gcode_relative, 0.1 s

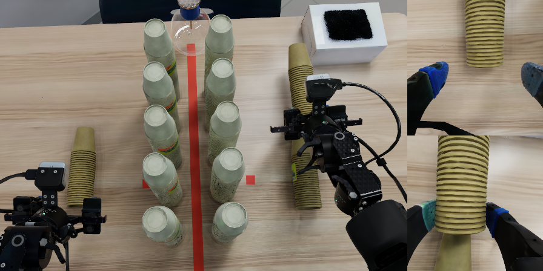R 416 -236 64, 65 -3 -76, 2 -100 6, 45. L 251 232 72, 45 0 -89, -7 -100 -3, 77. Camera 131 -12 818, 31 -2 -95, -5 -100 0

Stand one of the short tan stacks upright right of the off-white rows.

T1 G91 G1 X0.0 Y0.0 Z0.0 A0.0 B0.0 C0.0 S39.0
T2 G91 G1 X1.0 Y0.6 Z0.2 A-0.1 B0.1 C0.2 S78.4
